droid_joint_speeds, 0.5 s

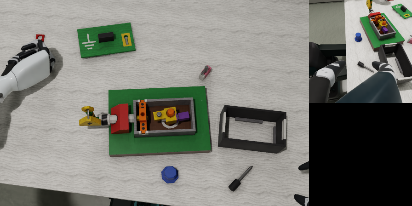R joints -119 -95 133 -28 51 3 3, 352 -258 225, 8 79 -61, 99 -11 -1, 47, tips -5 58 202, 1 119 199, -12 80 139, -35 88 135, -57 99 133. L joints -56 47 -63 52 119 3 44, 631 367 45, 81 32 -50, 32 -94 -8, 44, tips -16 74 181, -7 170 173, 5 111 123, 28 117 119, 51 127 115. Camera 196 -3 1006, 33 5 -94, 14 -99 0

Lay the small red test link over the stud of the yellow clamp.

[0.00, 0.00, 0.00, 0.00, 0.00, 0.00, 0.00, 0.47, 0.000, 0.000, 0.000, 0.000, 0.000, 0.000, 0.000, 0.000, 0.000, 0.000, 0.000, 0.000, 0.000, 0.000, 0.000, -0.03, -0.14, -0.01, 0.33, 0.01, 0.12, 0.16, 0.47, 0.000, 0.000, 0.000, 0.000, 0.000, 0.000, 0.000, 0.000, 0.000, 0.000, 0.000, 0.000, 0.000, 0.000, 0.000]
